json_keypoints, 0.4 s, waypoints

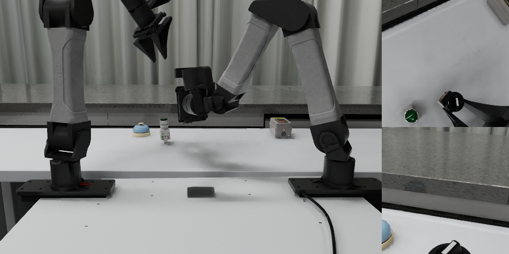R 328 38 88, 97 22 -14, 23 -97 4, 26. L 313 118 270, 36 -48 -80, -56 -80 23, 41. Camera -742 17 307, 97 1 -23, 1 -100 -1
{"right": {"points": [212.2, 11.3, 104.9, 323.0, 59.9, 87.3, 333.3, 15.3, 89.0]}, "left": {"points": [269.2, 176.3, 365.9, 295.6, 94.3, 277.1, 329.6, 142.5, 263.3]}}

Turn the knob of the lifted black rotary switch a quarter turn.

{"right": {"points": [207.0, 7.4, 48.7, 320.4, 40.8, 25.7, 324.4, 21.2, 26.1]}, "left": {"points": [266.9, 177.7, 368.8, 292.6, 94.7, 280.6, 326.9, 143.1, 266.1]}}
